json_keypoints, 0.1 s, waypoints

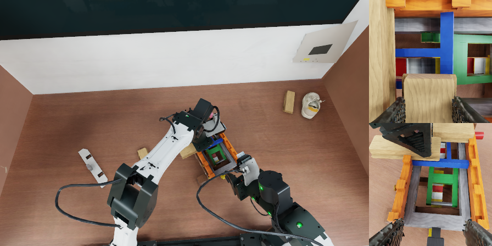R 231 -138 189, 73 36 -58, 44 -90 0, 50. L 370 -53 137, 15 -32 -94, -92 -39 -1, 38. Camera 57 43 865, 48 -3 -88, -7 -100 -1
{"right": {"points": [142.8, -180.7, 258.4, 215.6, -106.0, 189.4, 246.4, -169.3, 189.2]}, "left": {"points": [352.7, -14.9, 249.1, 343.4, -64.8, 136.5, 397.0, -41.9, 137.0]}}

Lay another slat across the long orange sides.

{"right": {"points": [143.4, -182.3, 257.7, 215.9, -106.9, 189.2, 247.3, -170.0, 189.2]}, "left": {"points": [357.4, -28.9, 252.4, 368.0, -72.0, 140.5, 386.3, -64.0, 140.9]}}
